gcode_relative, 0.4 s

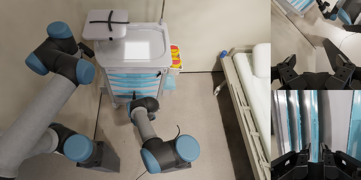R 599 11 -349, 75 0 66, 66 0 -75, 23. L 328 251 307, 0 1 -100, -66 -75 0, 85. Camera -123 -28 938, 51 2 -86, 0 -100 -2

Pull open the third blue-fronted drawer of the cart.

T1 G91 G1 X14.9 Y0.2 Z12.4 A0.1 B-0.1 C0.0 S22.4
